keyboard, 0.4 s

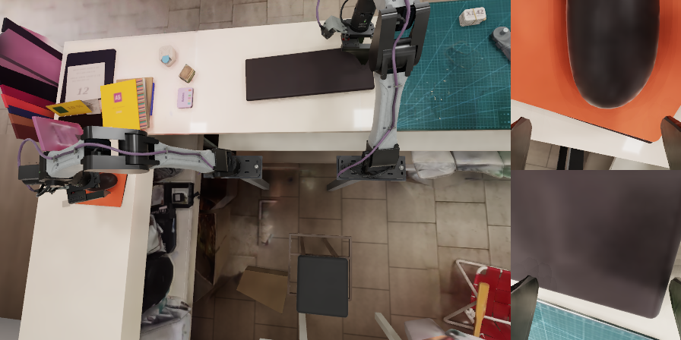R 222 838 507, -13 94 -33, -2 33 95, 86. L -668 791 79, -36 93 -10, -25 0 97, 86. Camera 856, -16 98 13, 99 16 0

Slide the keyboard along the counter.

R> a5 r2 s35 k1 e6 L> d29 r40 s16 k2 e7 j13
